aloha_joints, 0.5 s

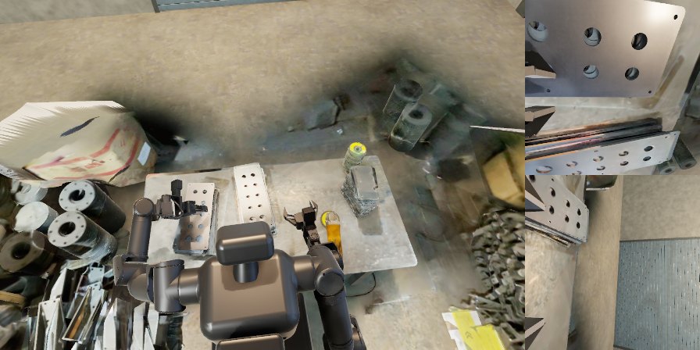R joints 41 -8 -5 -147 -8 26 5, 363 -224 200, 96 15 -25, 16 -99 2, 107. L joints -21 40 -9 -88 106 80 32, 427 214 84, 22 -56 -80, -8 -83 56, 34. Camera -185 -43 1363, 52 -3 -85, -10 -99 -2
[-0.373, 0.698, -0.160, -1.532, 1.851, 1.404, 0.564, 0.32, 0.714, -0.144, -0.086, -2.563, -0.144, 0.446, 0.081, 1.00]

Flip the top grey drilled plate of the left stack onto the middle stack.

[-0.371, 0.687, -0.173, -1.520, 1.728, 1.393, 0.454, 0.32, 0.714, -0.144, -0.086, -2.563, -0.144, 0.446, 0.081, 1.00]
